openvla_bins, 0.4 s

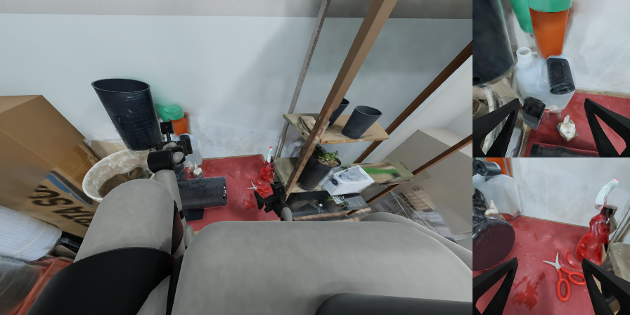R 130 150 622, -42 -49 76, 90 -31 30, 89. L -272 -55 613, -21 -28 94, 97 -17 17, 89. Base. Camera 690, 1 -69 -72

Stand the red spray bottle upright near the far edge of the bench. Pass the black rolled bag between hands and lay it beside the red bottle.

128 128 128 128 128 128 252 128 128 128 128 128 128 253 144 129 127
